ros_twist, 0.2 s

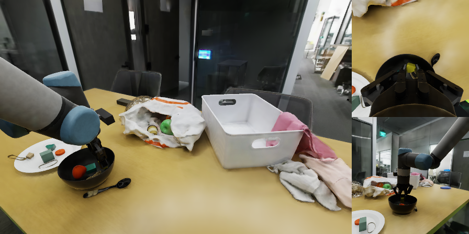R 454 89 58, 12 -12 -99, -44 -90 5, 25. Camera 115 -322 454, 83 34 -44, 37 -93 0

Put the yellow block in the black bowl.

twist: {linear: {x: 0.002, y: -0.001, z: -0.001}, angular: {x: 0.00, y: 0.02, z: -0.02}}
gripper: {position: 0.039}
